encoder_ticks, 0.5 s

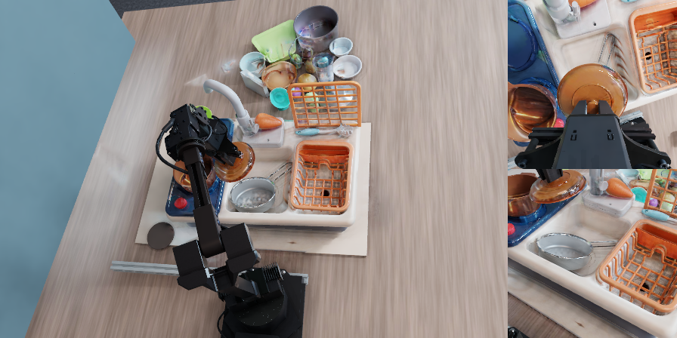R joints 23 -12 19 -12 84 42, 236 59 224, 7 -15 -99, -31 -94 12, 15. Camera -206 -242 976, 47 27 -84, 12 -96 -25
2308,1909,2259,1913,3006,2520,15

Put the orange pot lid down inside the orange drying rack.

2153,1837,2364,1820,2919,2436,0
